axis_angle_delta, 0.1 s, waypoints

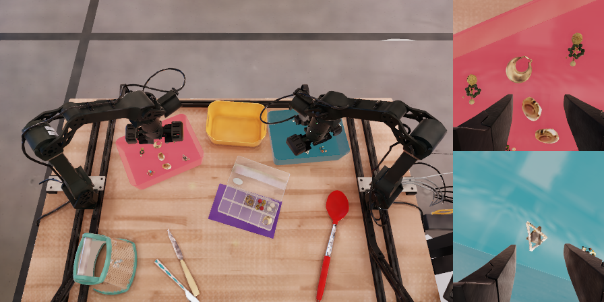R 183 -265 45, -3 0 -100, 48 -88 -1, 35. L 191 241 64, 7 1 -100, 6 -100 0, 39. Camera -294 14 1052, 41 0 -91, 0 -100 0

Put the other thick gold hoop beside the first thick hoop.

right position: -0.1 0.0 0.1; rotation: -0.19 -0.26 -0.95 0.9; gripper: 3.4
left position: 1.4 2.0 -1.2; rotation: 0.34 0.01 0.94 2.9; gripper: 4.0
